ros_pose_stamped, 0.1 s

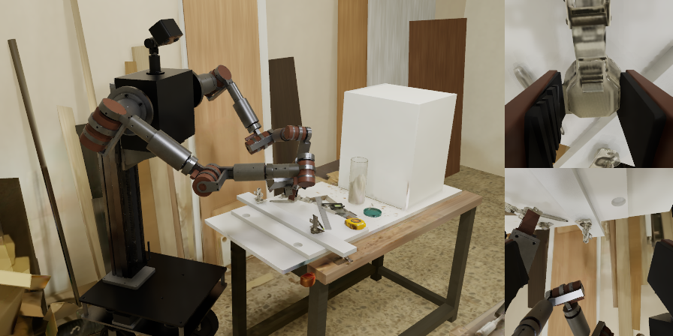R 484 -49 219, -47 61 -64, -77 -63 -4, 72. L 473 186 85, -18 0 -98, -1 -100 0, 30. Camera 941 -1617 887, -32 88 -34, 94 34 0
right_pose: {position: {x: 0.4842, y: -0.0486, z: 0.2185}, orientation: {x: -0.821, y: 0.380, z: 0.377, w: 0.196}}
right_gripper: {position: 0.0716}
left_pose: {position: {x: 0.4733, y: 0.1856, z: 0.0855}, orientation: {x: -0.996, y: 0.005, z: 0.090, w: 0.002}}
left_gripper: {position: 0.0298}

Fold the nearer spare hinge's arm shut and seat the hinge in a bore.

right_pose: {position: {x: 0.4842, y: -0.0486, z: 0.2185}, orientation: {x: -0.822, y: 0.380, z: 0.377, w: 0.196}}
right_gripper: {position: 0.0720}
left_pose: {position: {x: 0.4724, y: 0.1764, z: 0.0905}, orientation: {x: -0.996, y: 0.030, z: 0.081, w: 0.000}}
left_gripper: {position: 0.0241}
